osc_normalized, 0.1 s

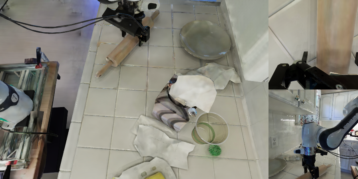R 532 218 25, -2 -1 -100, -78 63 1, 86. Camera 508 -305 595, 3 45 -89, 100 -6 0

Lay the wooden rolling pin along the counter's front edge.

[0.002, 0.003, 0.000, 0.001, -0.001, -0.005, -0.05]
